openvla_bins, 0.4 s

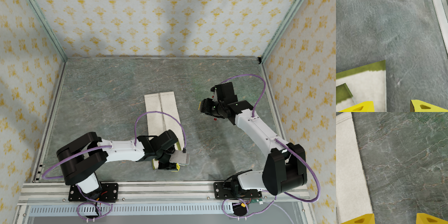R 171 -18 969, -32 -4 95, 92 24 32, 30. L 42 225 947, 59 48 65, -14 86 -50, 25. Camera 987, 3 -47 -88

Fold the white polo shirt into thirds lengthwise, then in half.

128 128 128 128 128 128 82 130 134 138 127 128 128 66
